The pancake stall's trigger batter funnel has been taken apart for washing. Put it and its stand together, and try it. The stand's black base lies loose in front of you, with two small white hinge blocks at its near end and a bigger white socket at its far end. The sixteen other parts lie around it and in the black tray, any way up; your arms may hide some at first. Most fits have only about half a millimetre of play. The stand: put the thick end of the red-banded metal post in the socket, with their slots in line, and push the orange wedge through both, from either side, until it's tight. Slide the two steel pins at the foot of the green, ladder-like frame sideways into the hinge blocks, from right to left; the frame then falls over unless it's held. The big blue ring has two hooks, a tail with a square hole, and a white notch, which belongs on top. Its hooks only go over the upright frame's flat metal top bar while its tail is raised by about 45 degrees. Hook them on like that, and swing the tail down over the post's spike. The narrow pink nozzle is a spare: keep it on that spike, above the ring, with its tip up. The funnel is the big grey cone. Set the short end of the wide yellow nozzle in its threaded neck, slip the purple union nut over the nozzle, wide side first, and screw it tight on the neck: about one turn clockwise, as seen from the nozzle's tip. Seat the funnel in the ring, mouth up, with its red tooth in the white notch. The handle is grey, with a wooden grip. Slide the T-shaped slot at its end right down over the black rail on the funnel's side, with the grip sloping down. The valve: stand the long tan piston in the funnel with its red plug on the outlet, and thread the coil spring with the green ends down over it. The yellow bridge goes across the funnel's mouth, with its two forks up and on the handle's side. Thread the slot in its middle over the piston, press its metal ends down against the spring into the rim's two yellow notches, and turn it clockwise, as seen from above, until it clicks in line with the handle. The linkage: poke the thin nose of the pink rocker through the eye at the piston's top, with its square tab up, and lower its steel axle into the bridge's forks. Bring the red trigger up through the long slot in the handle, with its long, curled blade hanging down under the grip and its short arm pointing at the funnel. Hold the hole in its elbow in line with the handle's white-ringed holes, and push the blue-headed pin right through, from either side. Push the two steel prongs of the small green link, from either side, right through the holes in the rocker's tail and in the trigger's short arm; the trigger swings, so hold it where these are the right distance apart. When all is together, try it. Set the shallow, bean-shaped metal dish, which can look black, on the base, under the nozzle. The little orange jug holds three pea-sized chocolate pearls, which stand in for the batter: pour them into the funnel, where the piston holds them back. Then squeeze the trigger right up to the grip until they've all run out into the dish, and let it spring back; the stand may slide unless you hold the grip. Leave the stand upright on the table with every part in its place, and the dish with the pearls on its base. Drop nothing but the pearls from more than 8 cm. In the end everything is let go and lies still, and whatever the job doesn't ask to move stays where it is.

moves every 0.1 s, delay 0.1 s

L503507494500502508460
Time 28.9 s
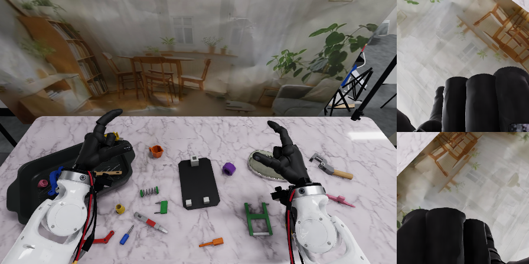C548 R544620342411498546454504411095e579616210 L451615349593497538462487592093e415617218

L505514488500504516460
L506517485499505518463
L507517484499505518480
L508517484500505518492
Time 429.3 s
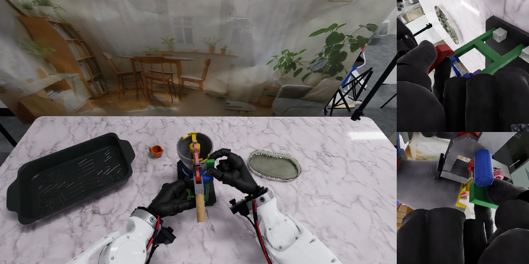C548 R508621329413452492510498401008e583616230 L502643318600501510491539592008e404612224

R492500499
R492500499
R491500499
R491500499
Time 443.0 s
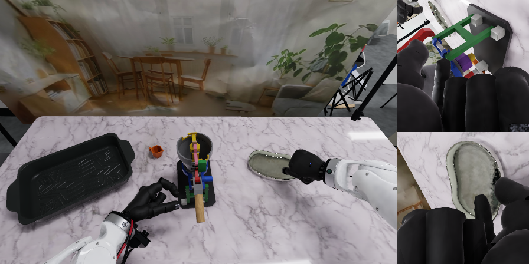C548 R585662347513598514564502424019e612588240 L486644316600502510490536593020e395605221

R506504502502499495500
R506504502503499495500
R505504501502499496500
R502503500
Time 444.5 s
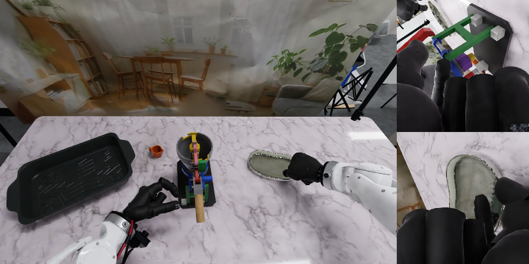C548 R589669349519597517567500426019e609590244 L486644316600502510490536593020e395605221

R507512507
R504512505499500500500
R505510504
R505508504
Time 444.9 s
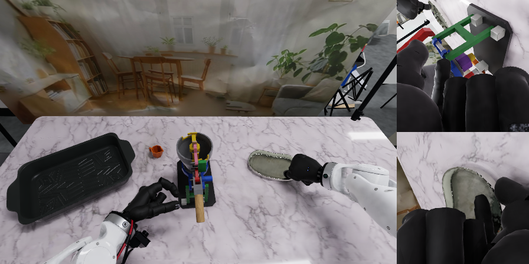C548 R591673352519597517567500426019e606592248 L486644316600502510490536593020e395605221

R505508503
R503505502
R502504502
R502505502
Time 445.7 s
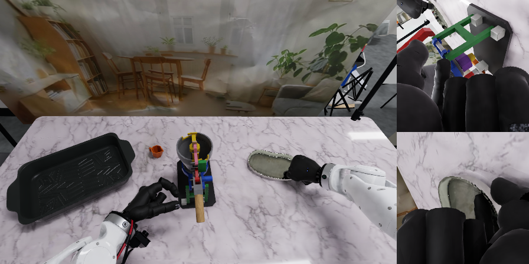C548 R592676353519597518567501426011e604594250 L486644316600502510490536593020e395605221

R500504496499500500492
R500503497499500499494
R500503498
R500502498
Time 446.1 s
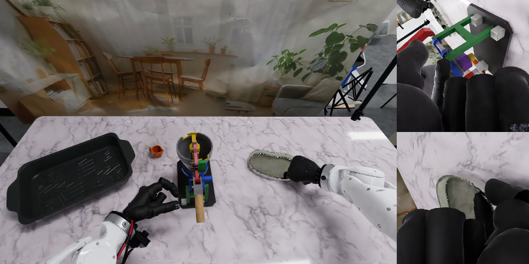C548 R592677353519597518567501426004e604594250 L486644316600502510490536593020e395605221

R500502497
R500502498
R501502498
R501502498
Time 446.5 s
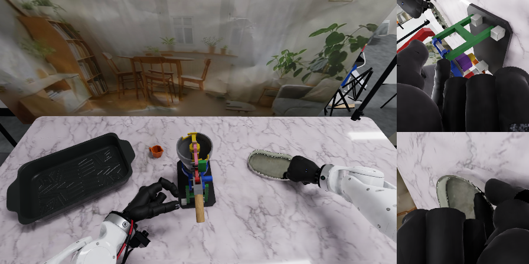C548 R592677353519597518567501426004e604594250 L486644316600502510490536593020e395605221

R501502498
R501502498
R501502498
R501502498
R501502498
R501502498
R501502498
R501501498
R500495499503500506500
R500489500506499511500
R503482502507500512500
R503477505508501511500
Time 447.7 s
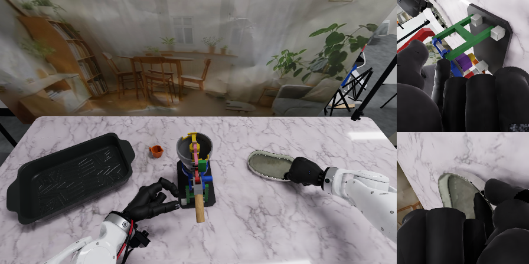C548 R591674352507597523568512427003e605594248 L486644316600502510490536593020e395605221

R502472504506501507500
R501470503503501503500
R499478504
R497488504
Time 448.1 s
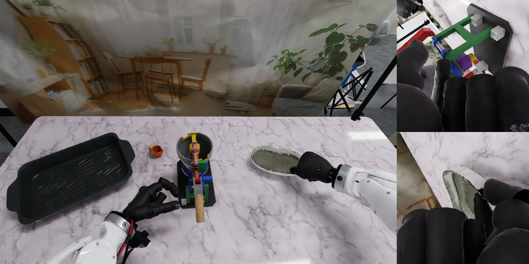C548 R592666352502596527566519427002e607592246 L486644316600502510490536593020e395605221

R498495503
R499495503
R499495503
R499495504
R499494504
R500494504
R499495504
R499495504
R500495503
R500495503
R499495503
R499494504
R499494504
R499495504
R499495504
R499494504
R499494504
R499495504
R499495504
R499494503
R499494503
R499495504
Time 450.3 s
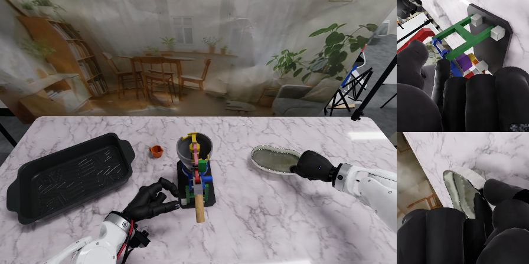C548 R591666352502596527566519427002e608592245 L486644316600502510490536593020e395605221

R500495504
R500495504
R499494504
R499494503
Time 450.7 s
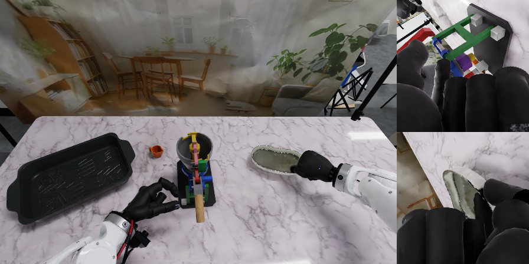C548 R592666352502596527566519427002e608592246 L486644316600502510490536593020e395605221

R484496501502494502500
R469497498503489503500
R472497499503492503500
R472497499503492503500
R466498497503489503500
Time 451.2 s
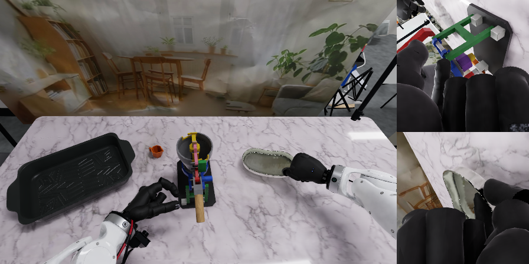C548 R582667350496596529574522436002e606593247 L486644316600502510490536593020e395605221

R471498498502491503500
R474497500503492503500
R473496500503491503500
R472497499503491503500
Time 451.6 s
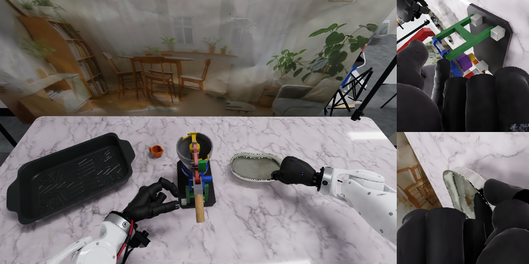C548 R570668348489595529581525448002e605594249 L486644316600502510490536593020e395605221

R485496501502495502500
R488496501502496501500
R487496501502496501500
R484496501502496502500
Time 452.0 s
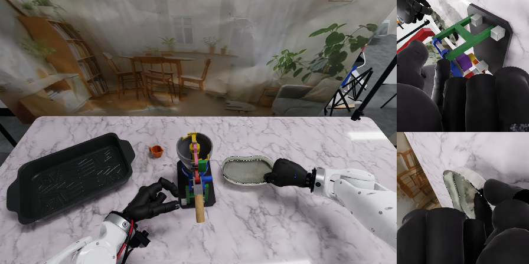C548 R565668346487595529585526454002e603595250 L486644316600502510490536593020e395605221

R486495502502496503500
R489495502502496502500
R492496503502497501500
R491496502502498502500
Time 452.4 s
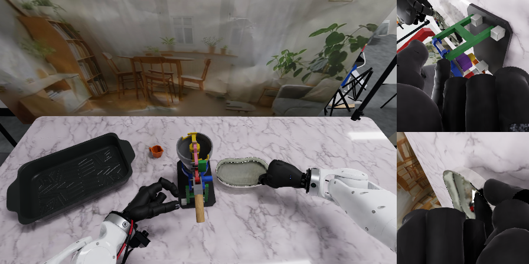C548 R561668346484594530587528458002e602596251 L486644316600502510490536593020e395605221

R490496502502498502500
R492496502501498501500
R495496502
R497495503
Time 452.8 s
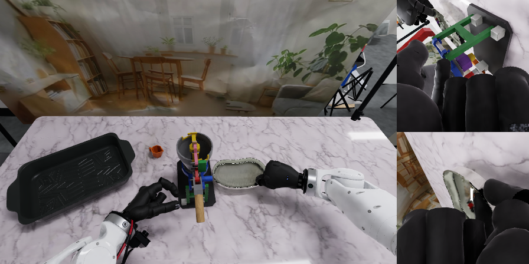C548 R559669345483594529587528460002e601596252 L486644316600502510490536593020e395605221

R497495503
R497495503
R497495503
R497495503
R497495503
R498496503
R499497502
R500498501
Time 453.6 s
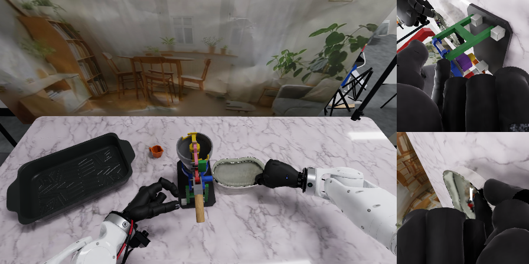C548 R558668346482594530587529461002e601596252 L486644316600502510490536593020e395605221

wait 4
R494501500
R487504499501500501500
R484505498
R486505497
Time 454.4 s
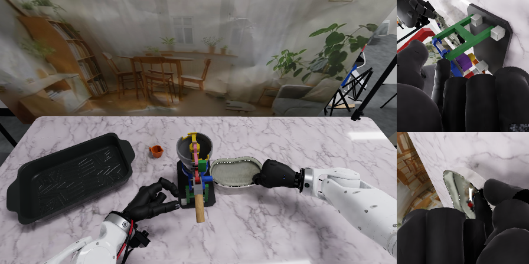C548 R554669346481593531587530461002e600597252 L486644316600502510490536593020e395605221

R489504498
R493503499501501500500
R494503499
R494503498
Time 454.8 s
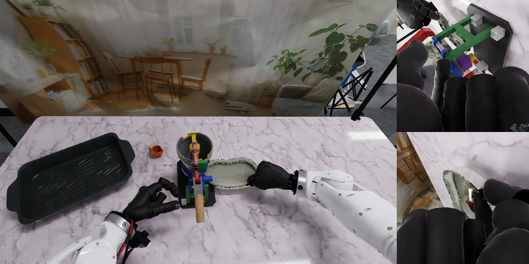C548 R551670345482593532587531460002e599598252 L486644316600502510490536593020e395605221

R492503499
R492503499
R493503499
R496502499
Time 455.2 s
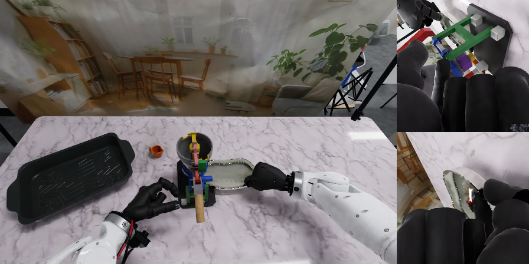C548 R549670345482593532586531460002e599599251 L486644316600502510490536593020e395605221

R498502499
R499502499
R499502499
R499502499
R499502499
hold
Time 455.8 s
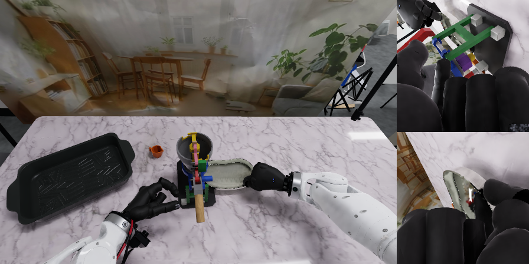C548 R548671345482593532586531460002e598599251 L486644316600502510490536593020e395605221

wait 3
R498501498
R496502497501500500500
R494501498
R493501499
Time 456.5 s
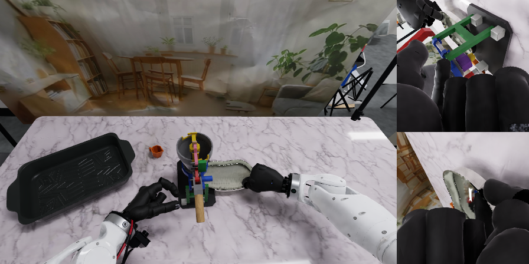C548 R547672344482593533586531460002e598600251 L486644316600502510490536593020e395605221

R493500499
R493500499
R493500499
R493499499
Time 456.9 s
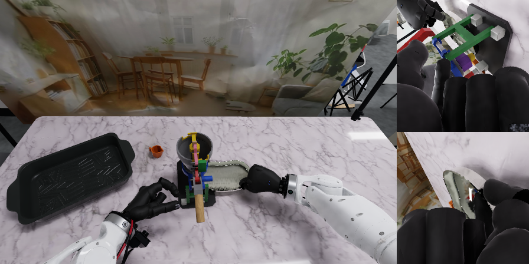C548 R545672344482593533586531460002e598600250 L486644316600502510490536593020e395605221

R493500499
R492500500
R492500499
R493500499
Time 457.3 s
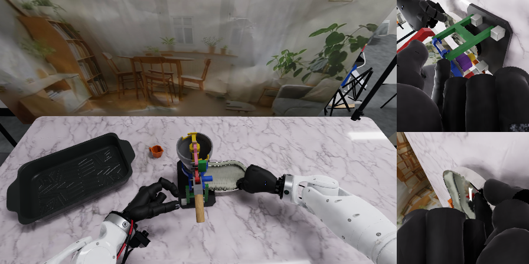C548 R542672344482593533586531460002e597601250 L486644316600502510490536593020e395605221

R493500499
R493500499
R492500499
R492500499
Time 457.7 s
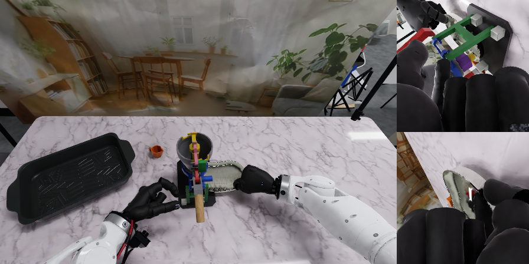C548 R540672344482593533586531460002e597601250 L486644316600502510490536593020e395605221

R493499499
R493500499
R493500499
R493500499
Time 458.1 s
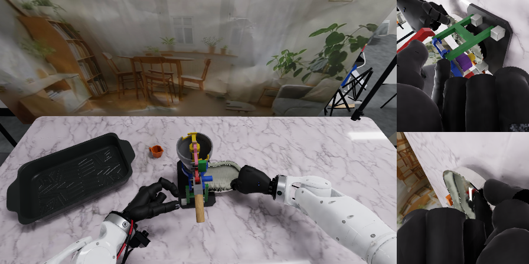C548 R537672344482593533586531460002e596602250 L486644316600502510490536593020e395605221

R493500499
R492500499
R492499499
R493499499
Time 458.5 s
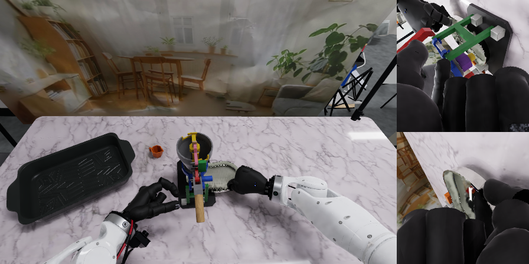C548 R534672343482593533586531460002e595602250 L486644316600502510490536593020e395605221

R493500498
R493500498
R493500499
R492500499
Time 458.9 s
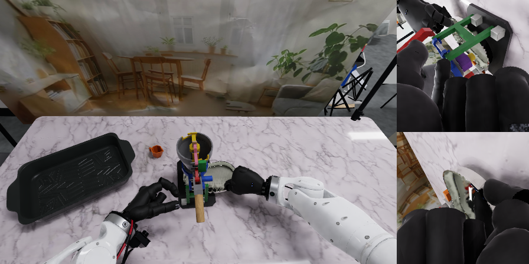C548 R532673343482593533586531460002e595603250 L486644316600502510490536593020e395605221

R493500499
R493499499
R493500499
R492500498
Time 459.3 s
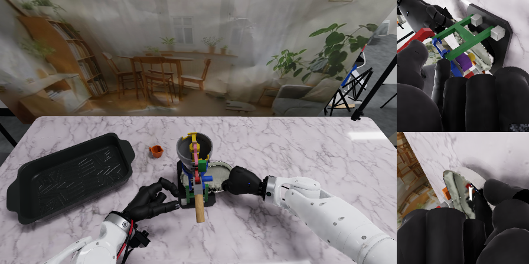C548 R529673343482593533586531460002e594603250 L486644316600502510490536593020e395605221

R492500498
R492499499
R493499499
R493500499
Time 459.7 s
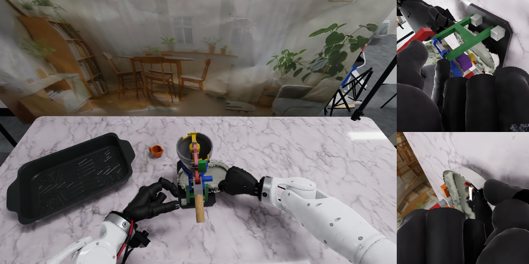C548 R527672343482593533586531460002e593604250 L486644316600502510490536593020e395605221

R493500499
R493500499
R493499498
R492500498
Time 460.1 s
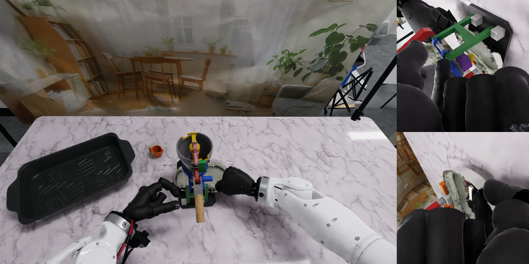C548 R524673342482593533586531460002e592605250 L486644316600502510490536593020e395605221

R493500499
R493500499
R493499499
R493499499
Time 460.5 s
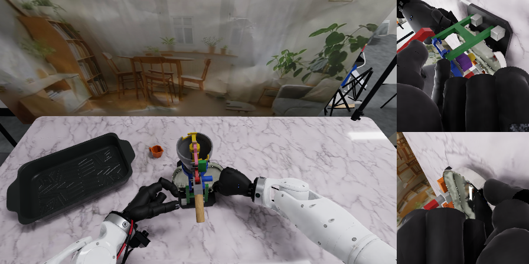C548 R522673342482593533586531460002e591605250 L486644316600502510490536593020e395605221

R493500499e495505497
R493500499e495505497
R494498500
R497498501
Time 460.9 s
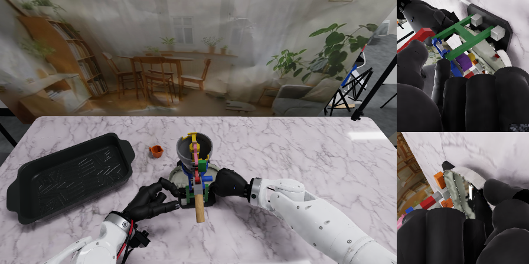C548 R519673342482593533587531461002e590607250 L486644316600502510490536593020e395605221

hold
hold
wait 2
R500502501500501501500
R500505501
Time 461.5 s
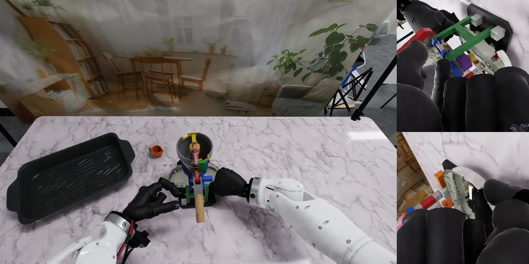C548 R518673342481593533586531460002e590607250 L486644316600502510490536593020e395605221

R501504500500500501514
R501502500500500501510
R501501500500500500506
hold
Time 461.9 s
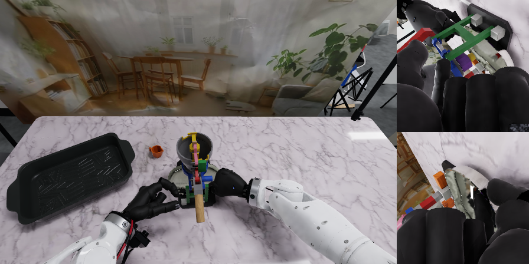C548 R518674342480592533586532460008e589607250 L486644316600502510490536593020e395605221

hold
hold
R502500501500500500512
R502499501500500500512
R503498502500500500506
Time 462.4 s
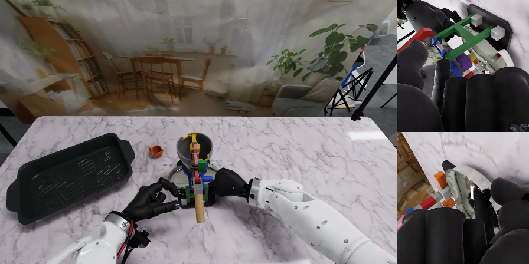C548 R518674342480592533586533460018e589607250 L486644316600502510490536593020e395605221

R504497502
R506485498
R507475493
R506470490
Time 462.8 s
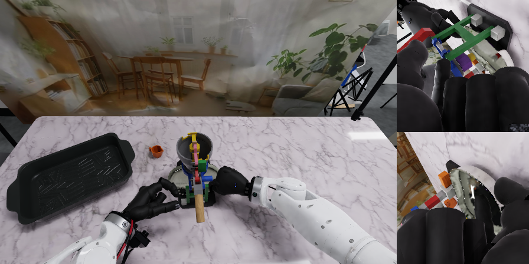C548 R521668341481592533586532460018e592606249 L486644316600502510490536593020e395605221

R505471489
R502482493
R500494497
hold
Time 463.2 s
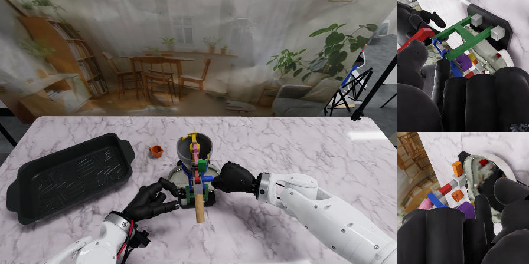C548 R521661339480592533586533461018e597603245 L486644316600502510490536593020e395605221

hold
hold
hold
L495503510502503507533
L491505521504506514533
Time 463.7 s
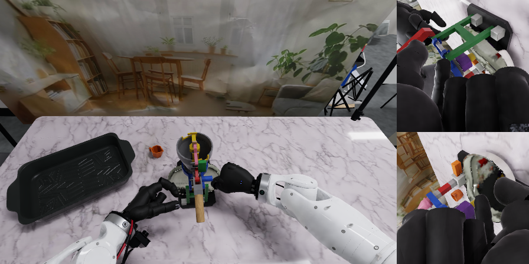C548 R521661339480592533586533460018e597603245 L486645317600505508491535593037e394604223

L487504529506506517515
L488505528506506517500
L489506528506507518500
L489505528506507518500
